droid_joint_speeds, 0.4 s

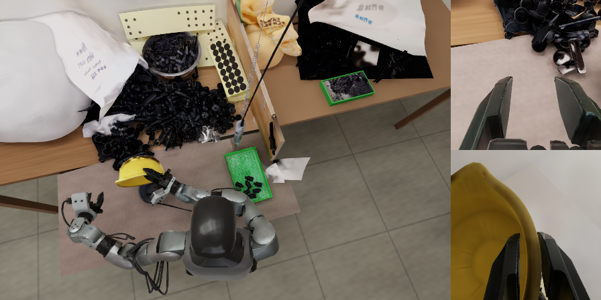R joints -74 13 69 24 -13 12 -24, 242 268 242, 41 87 28, 37 -44 82, 14. L joints 9 56 68 18 -12 39 -67, 173 477 143, 82 7 -57, 8 -100 0, 39. Camera 18 -8 1108, 34 -1 -94, 1 -100 1

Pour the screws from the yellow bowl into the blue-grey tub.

[-0.19, 0.02, -0.45, 0.15, 0.49, 0.17, 0.58, 1.00, 0.00, 0.00, 0.00, 0.00, 0.00, 0.00, 0.00, 0.51]
